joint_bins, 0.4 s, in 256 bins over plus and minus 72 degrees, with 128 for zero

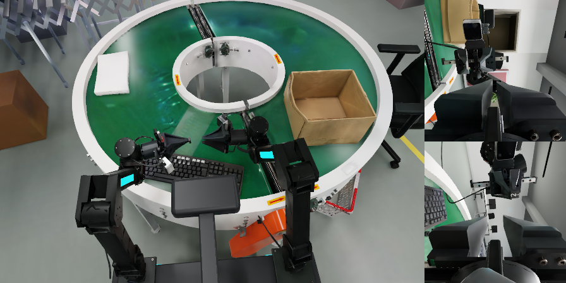R joints 14 118 61 69 -80 105, 377 4 220, -4 100 5, 7 -4 100, 23. L joints -1 102 45 76 77 70, 354 72 258, 18 -98 6, -1 6 100, 3. Camera -143 -8 961, 57 -1 -82, -6 -100 -3

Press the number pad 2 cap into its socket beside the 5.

128 128 128 128 128 129 73 125 137 136 122 131 203 0
